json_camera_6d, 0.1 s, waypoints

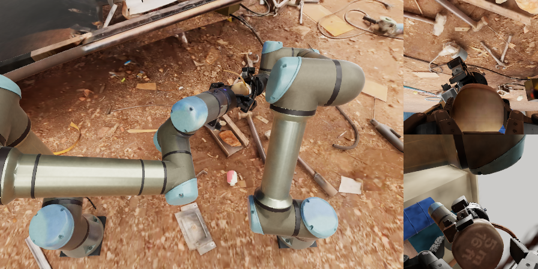R 133 -141 745, -53 33 -78, -13 -94 -31, 88. L 129 -140 742, 53 -32 78, -79 -53 32, 62. Camera 936, 0 -52 -86
{"right": {"position": [0.133, -0.141, 0.745], "rotation": [0.840, 0.062, -0.539, -0.127, -0.943, -0.307], "gripper": 0.088}, "left": {"position": [0.129, -0.140, 0.742], "rotation": [-0.311, 0.787, 0.533, -0.789, -0.527, 0.317], "gripper": 0.062}}

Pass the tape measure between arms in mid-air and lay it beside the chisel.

{"right": {"position": [0.183, -0.171, 0.818], "rotation": [0.840, 0.068, -0.538, -0.122, -0.943, -0.311], "gripper": 0.088}, "left": {"position": [0.130, -0.139, 0.743], "rotation": [-0.309, 0.786, 0.536, -0.790, -0.526, 0.315], "gripper": 0.023}}
